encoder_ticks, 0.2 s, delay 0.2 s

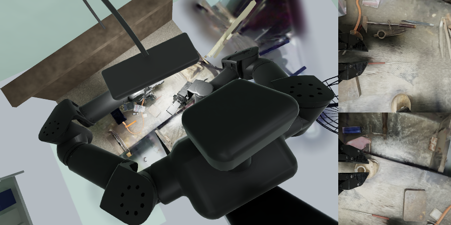R joints -49 -33 98 -136 25 79 67, 215 -10 62, -6 15 -99, 91 42 1, 20. L joints -78 43 -99 -119 64 69 -5, 339 109 74, 3 -18 -98, -98 -18 1, 24. Camera 129 91 854, 7 -4 -100, -44 -90 0
1485,1676,3161,499,2330,2942,2807,20,1159,2536,922,695,2776,2835,1988,24

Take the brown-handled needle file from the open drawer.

1490,1677,3158,501,2329,2939,2807,0,1074,2722,857,624,2619,2663,1791,25
